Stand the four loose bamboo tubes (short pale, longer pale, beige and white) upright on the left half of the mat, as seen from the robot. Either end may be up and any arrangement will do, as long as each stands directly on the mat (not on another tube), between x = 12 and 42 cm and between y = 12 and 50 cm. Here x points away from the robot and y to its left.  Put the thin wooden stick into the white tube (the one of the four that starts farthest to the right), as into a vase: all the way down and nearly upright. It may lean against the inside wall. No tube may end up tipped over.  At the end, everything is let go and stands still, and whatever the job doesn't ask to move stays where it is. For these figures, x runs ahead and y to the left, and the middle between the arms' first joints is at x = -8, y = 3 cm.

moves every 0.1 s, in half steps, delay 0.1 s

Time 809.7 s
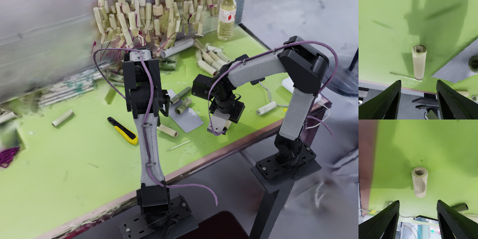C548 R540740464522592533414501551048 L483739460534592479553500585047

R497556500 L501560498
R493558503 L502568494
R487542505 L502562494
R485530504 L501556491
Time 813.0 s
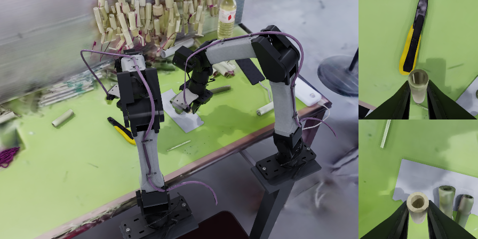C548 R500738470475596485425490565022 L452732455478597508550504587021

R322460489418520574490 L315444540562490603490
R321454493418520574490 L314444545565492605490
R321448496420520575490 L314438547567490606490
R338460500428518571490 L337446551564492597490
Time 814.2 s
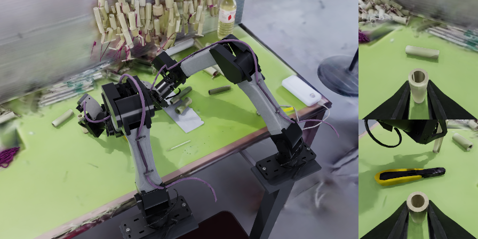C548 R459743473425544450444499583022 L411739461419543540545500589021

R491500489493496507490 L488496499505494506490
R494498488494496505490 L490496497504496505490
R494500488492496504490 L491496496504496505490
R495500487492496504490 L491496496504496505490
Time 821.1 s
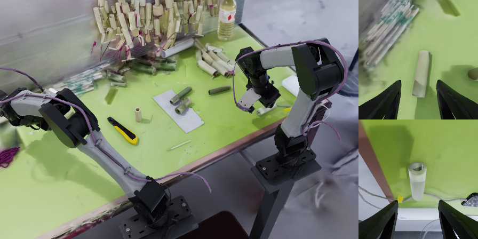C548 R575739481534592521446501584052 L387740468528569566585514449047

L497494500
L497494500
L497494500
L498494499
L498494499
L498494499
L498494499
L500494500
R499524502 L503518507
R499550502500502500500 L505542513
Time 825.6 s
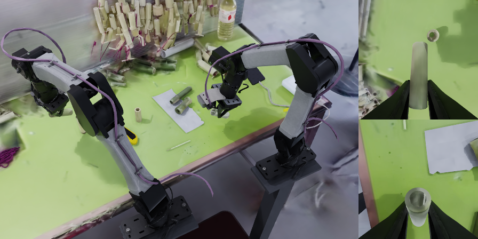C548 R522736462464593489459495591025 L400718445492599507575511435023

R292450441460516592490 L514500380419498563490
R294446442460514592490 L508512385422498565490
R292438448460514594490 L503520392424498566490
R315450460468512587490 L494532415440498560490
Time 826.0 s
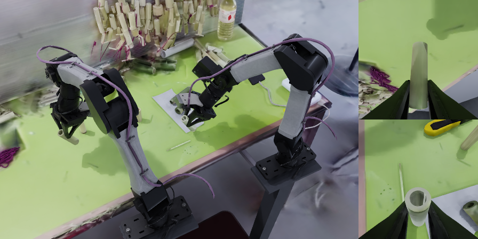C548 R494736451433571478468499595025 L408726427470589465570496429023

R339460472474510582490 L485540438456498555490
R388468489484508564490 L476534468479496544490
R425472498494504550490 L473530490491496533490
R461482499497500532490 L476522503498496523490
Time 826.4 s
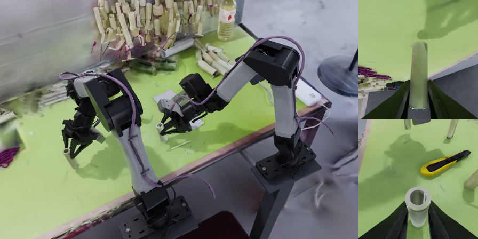C548 R477739448416549477475502597024 L408734418457575450571494430023

R477490498499498522490 L482520504500498517490
R485496494501498516490 L489514502498500513490
R490500493502496511490 L490510500497500510490
R493500493501496508490 L493508500497498508490
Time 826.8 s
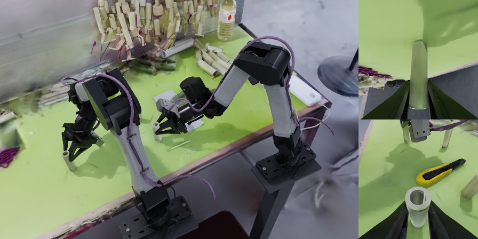C548 R474739449412543478475500597024 L407736419453573451571498430023

R496500492499496504490 L493506500497498508490
R497500493 L494506498498498506490
R497500493 L496506499498498506490
R499500492 L497506498
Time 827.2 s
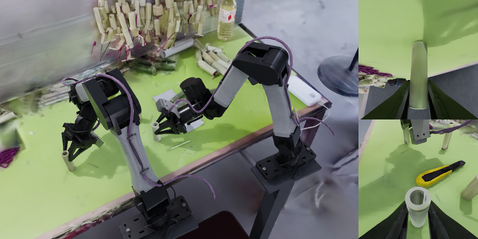C548 R474739449412542477475500597024 L406736419452573450571499429023

R499500492 L497506498
R499500492 L498506499
R497500493 L498506499
R499500494 L498506499
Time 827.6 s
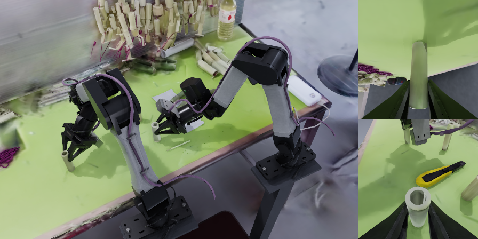C548 R474739448412541477475500597024 L406737419451571450571500430023

R499500494 L501506498
R501500496 L501506498
L501506498
L501506498
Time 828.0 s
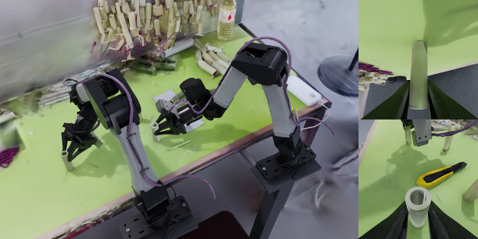C548 R474739448412541476474500597024 L406737419450570450571500430023

L503506500
L503506500
R500500500500500500531 L503506500500500497531
R500500500500500500531 L503506500500500497531
R500500500502500501520 L503502500500500497520
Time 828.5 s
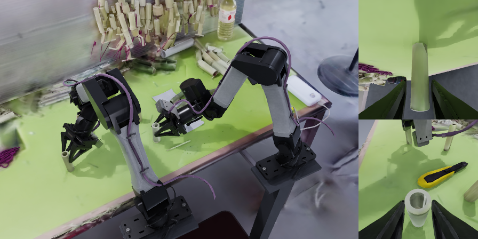C548 R474739447412541476474501596054 L406739419451571449571499430052

R499496502 L500490500
R498494503 L497486500
R498494503 L497486500
R499490504 L509478511
R502486504 L519470521
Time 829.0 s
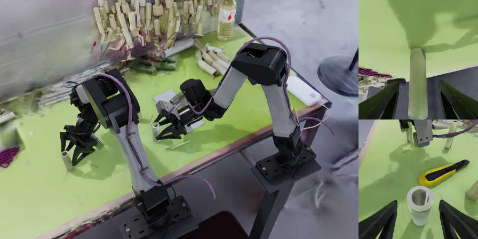C548 R474740447412542476474501596054 L407739419452571449572498430052

R511474508 L540454543
R519460511 L558442563
R528442512 L562434551514480500500
R533428516504500505500 L556438528524460497500
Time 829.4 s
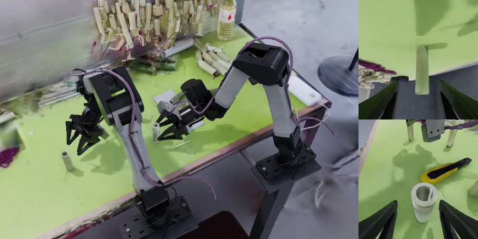C548 R476737447413542475473502596054 L413731430449573454570504429052

R539428518 L537448489532440493500
R544436514503498500500 L524454470539430493500
R559460507506494487495 L514454463546424494500
R570478501510488475495 L510444468553422498500
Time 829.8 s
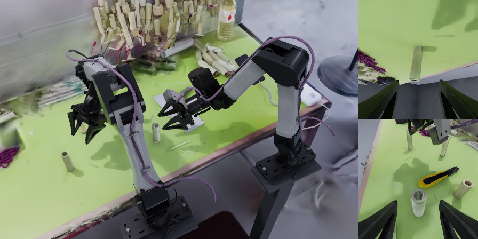C548 R482727450412541476474500596052 L417726428466582454588512455052

R575504494513484465489 L509438477559424500500
R573518490514480459492 L509438484559424500500
R570526488517478456489 L508442486559424500500
R574530489520478455493 L508446489559424500500
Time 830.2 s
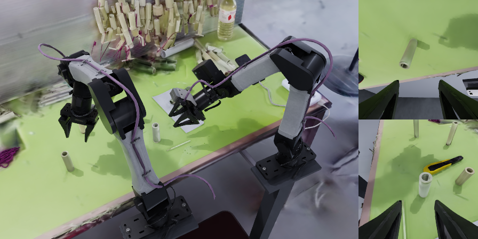C548 R491729448423557471465501594039 L417718424480593468598519496052

R572528495521480456491 L507446490559424500500
R570524498522482459494 L506446492560424498500
R558526502519486467494 L505452493559426500500
R549532503516488474500 L503458495557428499500
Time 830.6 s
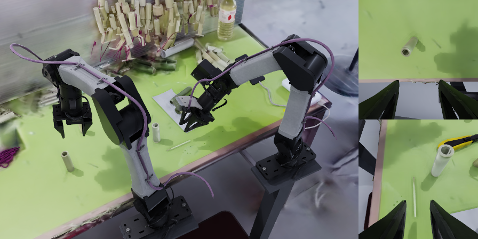C548 R500734446439573469457502590029 L417710420488599488591516538052

R534532504513492482500 L502464501552440500500
R523532506510494490500 L498466506546450501500
R518530506506496492500 L496474509536462501500
R514524505505498493500 L495478511530468502500
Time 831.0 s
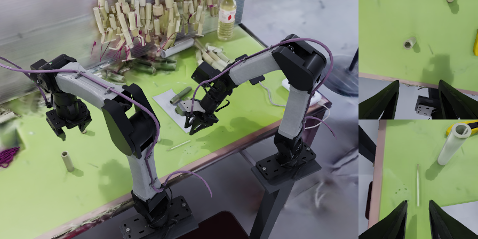C548 R504739446445577469454502589028 L419705418490599505577504564052

R507512507 L495484511522480503500
R506504509 L493488510517488504500
R505504506 L493488510511494505500
R507504505 L491490509508496506500
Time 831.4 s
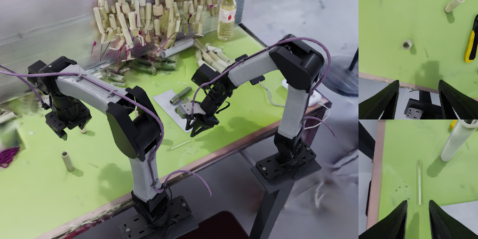C548 R504740446445578470453502588028 L419705418491599510572500570052

R507504505 L491490506508498506500
R507504505 L491490506508498506500
R505502503 L491490506505498506500
R505500503 L495494504504500505500
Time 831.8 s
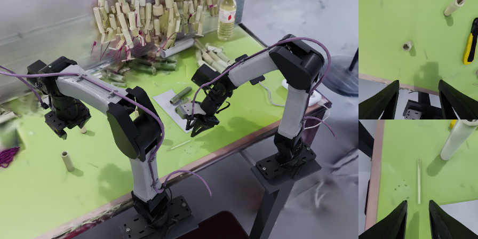C548 R504740446446579471453500588028 L418704419489599512571499571052

R503500502 L498498503
hold
hold
hold
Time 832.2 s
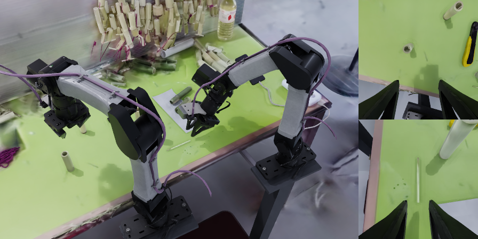C548 R504740447446579471453500588028 L418704419488598513571500571052

hold
R495518497
R489536495
R485550494
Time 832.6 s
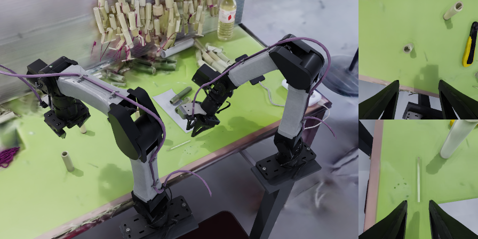C548 R505742447446579471453501588028 L418704419488598513571500571052

R481550496
R478534499503502507500
R477520501504502508500
R480512503503502507500
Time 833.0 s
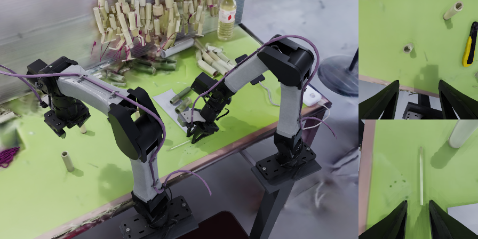C548 R505750446447580470454502589028 L418704419488598513571500571052

R482510502
R486512500
R487512498
R490508497
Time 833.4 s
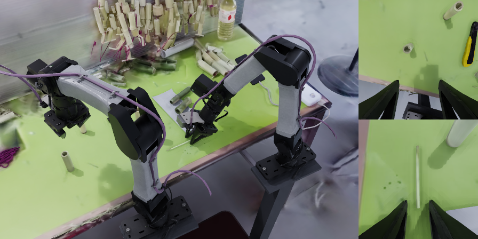C548 R503751447446579471454501589028 L418704419488598513571500571052

R491506496
R493506495
R495506494
R495506494
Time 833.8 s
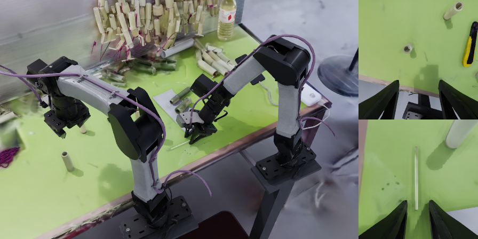C548 R503751447445579471454500589028 L418704419488598513571500571052

R496506495
R499506494
R502506497
R504506498
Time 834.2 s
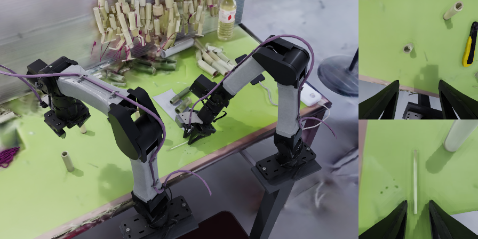C548 R502751446444578471454500589028 L418704419488598513571500571052

R504506498
R504506498
R504506498500500497473
R504506498500500497473
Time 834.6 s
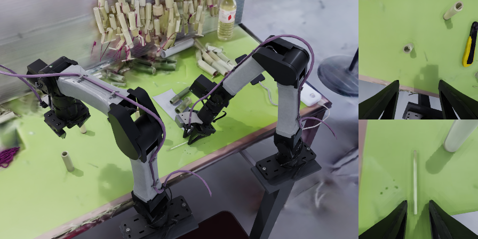C548 R502751446444578471454500589010 L418704419488598513571500571052

R506506502502500497491
R505506503
R505506503
R506506502
R506490502
R506472502
R499426502510494493499
R493380503520490489499
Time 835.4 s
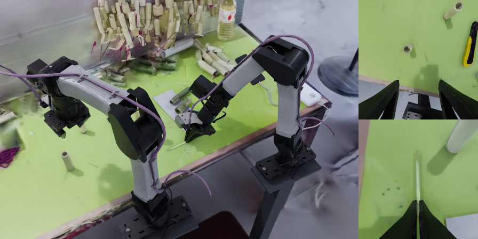C548 R502750446447579471454501589003 L418704419488598513571500571052

R475346504539476483499
R465332505552466478499
R473352500562460468499
R491374499566460459499
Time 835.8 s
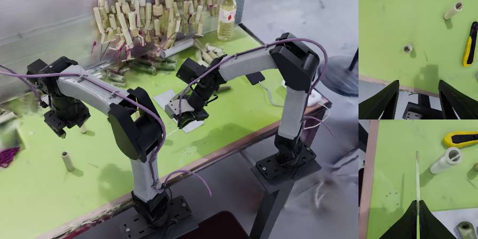C548 R492727446456588485441484579003 L418704419488598513571500571052

R503400502568462453499
R506416509567462450499
R504428515570462449499
R502426518571460452499
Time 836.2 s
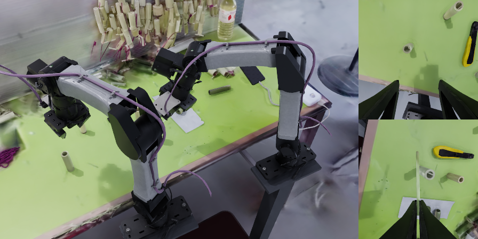C548 R486713445475596510421474556003 L418704419488598513571499571052

R501432520572460453499
R497434522574460454499
R495444524576460456499
R491448526576458456499
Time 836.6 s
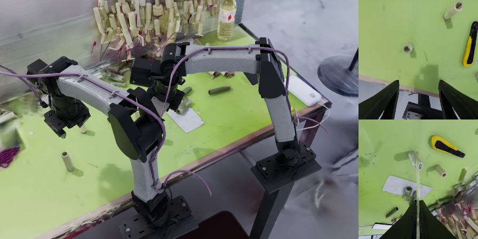C548 R480706445489591539407477528003 L418704419488598513571499571052

R489456526574458457499
R483458527572460460499
R484470526565464467499
R483478524557468472499
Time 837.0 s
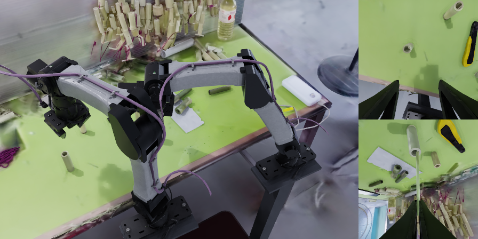C548 R476706446495575566400492502003 L418704419488598513571499571052

R489490522540478482499
R492506519527488490499
R495510514515494496499
R496508509509496501499
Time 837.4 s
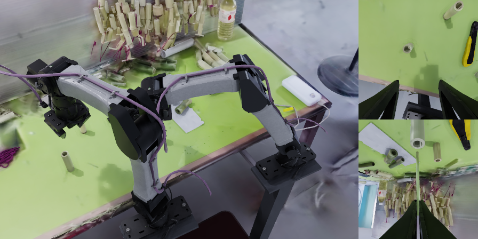C548 R476709448495565576400501493003 L418704419488598513571499571052

R495502507506496502499
R497496505
R495486504
R497482505
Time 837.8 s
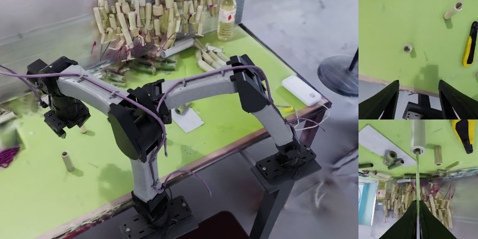C548 R475712448494564577400501492003 L418704419488598513571499571052

R499480504
R502480504
R502480504
R502480504
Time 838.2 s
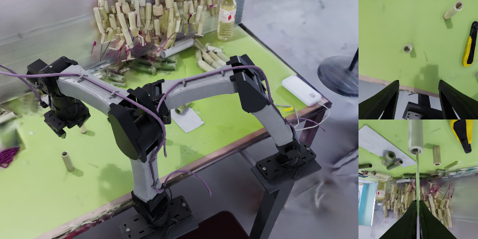C548 R475712448494564577400500492003 L418704419488598513571499571052

R502482504
R502482504
R503484502
R502486501
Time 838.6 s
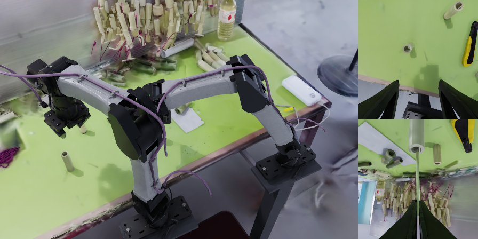C548 R475712448494563578400502491003 L418704419488598513571500571052

R502486501
R502486501
R502486501
R502488501
R500492500
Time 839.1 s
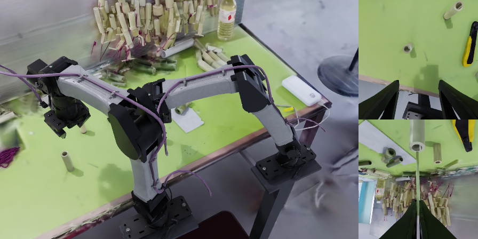C548 R475710448493563578400501491003 L418704419488598513571500571052

hold
hold
hold
hold
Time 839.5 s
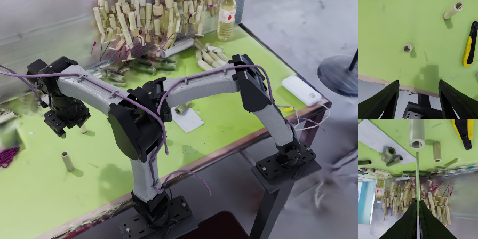C548 R475710448493563578400501491003 L418704419488598513571500571052

hold
R500506497
R500508493
R500508493
R500508493
R499508494
R501508496
R500508497
R501508498
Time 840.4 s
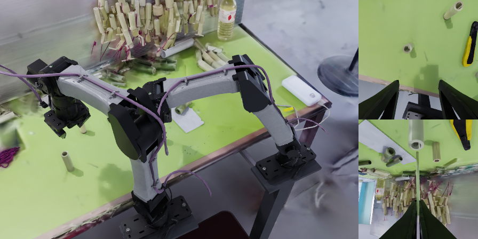C548 R475710448493563578400500491003 L418704419488598513571500571052

R500508500
R500508500
R500514500
R500520500499500494499
R500520500499500494499
R500526500500500493499
R500532500500500490499
R500532500500500490499
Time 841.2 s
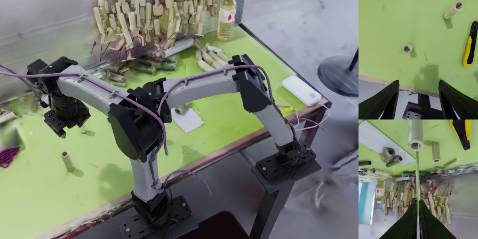C548 R475710447493563578400500491003 L418704419488598513571500571052

R500534500500500490499
R500534500500500490499
R500530500499500492499
R500532500500500493499
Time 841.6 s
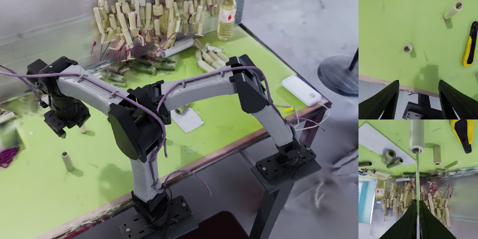C548 R475713447494563578400503491003 L418704419488598513571500571052

R500534500
R500534500
R500538500
R498540499498500499499
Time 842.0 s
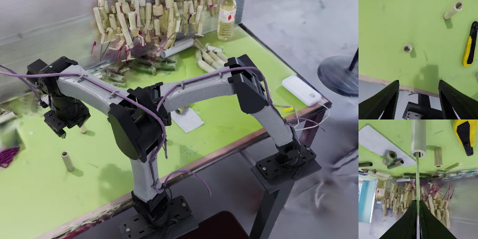C548 R475714447495563578400504491003 L418704419488598513571500571052

R498538499
R496538499
R494534498
R494532498
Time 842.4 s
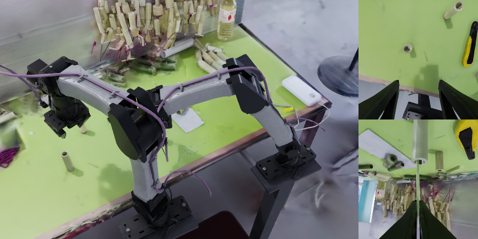C548 R475717448495563578400504491003 L418704419488598513571500571052

R496536499
R496538499499500502499
R498538499
R498538499
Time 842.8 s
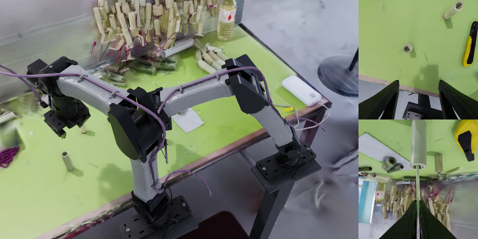C548 R476720448495563578400503491003 L418704419488598513571500571052

R496534499
R494530498
R496532499
R496536499
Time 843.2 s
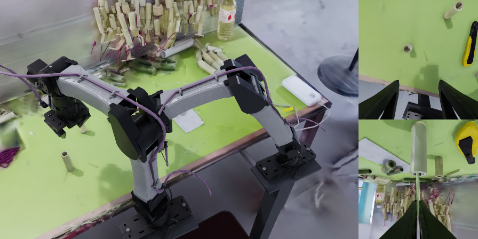C548 R475722448494563578400502491003 L418704419488598513571500571052

R498536499500500500499
R498538499
R498540499
R496536499
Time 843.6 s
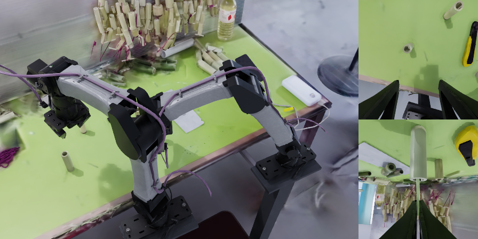C548 R476724447494563578400501491003 L418704419488598513571500571052

R497536500499500502499
R497538500
R497536500
R496528499
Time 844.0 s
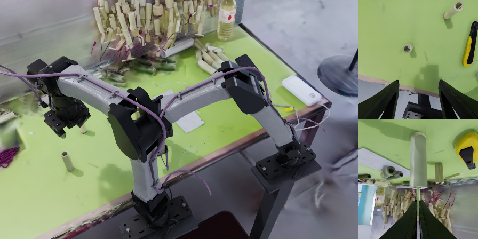C548 R476727447493563578400501491003 L418704419488598513571500571052

R497524500
R500524500
R500524500
R500522500
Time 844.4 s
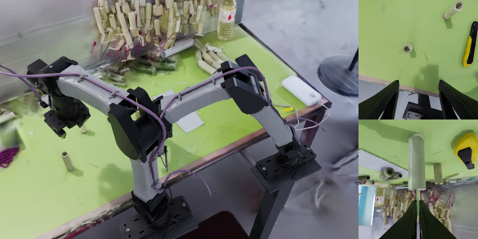C548 R475727447493563578400499491003 L418704419488598513571500571052

R500520500
R500514500
R500506500
hold
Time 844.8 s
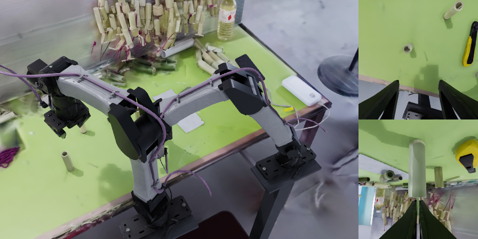C548 R475730447493563578400500491003 L418704419488598513571500571052

hold
hold
R502500501498500499531
R502500501498500499531
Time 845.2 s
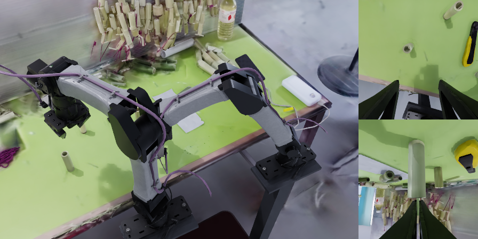C548 R475730447493563578400500491013 L418704419488598513571500571052

R502500501500500500520
hold
hold
hold
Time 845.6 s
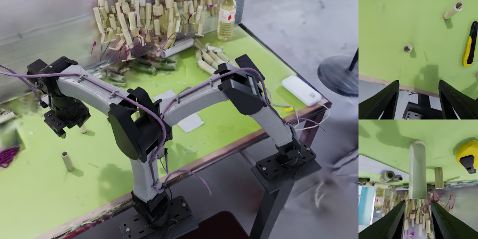C548 R476730447494563578400501491032 L418704419488598513571500571052

R498476499
R498454499
R500416500
R498380499
R503382500
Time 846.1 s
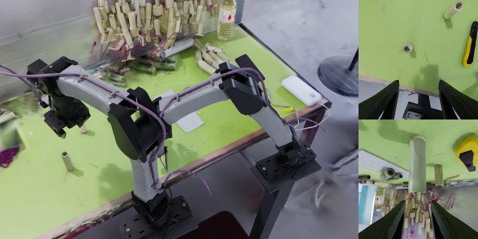C548 R474725447494563578400501491032 L418704419488598513571500571052

R510394500
R516428502
R514454500
R512466501
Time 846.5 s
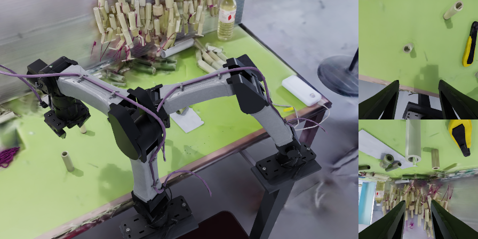C548 R474715447494563578400502491032 L418704419488598513571500571052

R507468500
R504468501
R504468501
R503468500
